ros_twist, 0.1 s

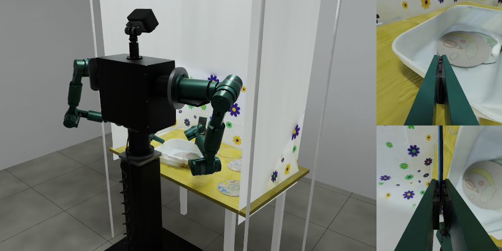R 435 16 209, 70 55 -45, -45 -15 -88, 5. L 397 297 97, 61 -62 -49, -72 -70 -1, 0. Camera -992 -1085 917, 72 60 -34, 64 -77 0

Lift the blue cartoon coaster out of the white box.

right_twist: {linear: {x: -0.015, y: -0.258, z: -0.066}, angular: {x: -0.12, y: -0.09, z: -0.62}}
right_gripper: {position: 0.000}
left_twist: {linear: {x: 0.005, y: 0.000, z: 0.000}, angular: {x: 0.00, y: 0.00, z: 0.00}}
left_gripper: {position: 0.000}
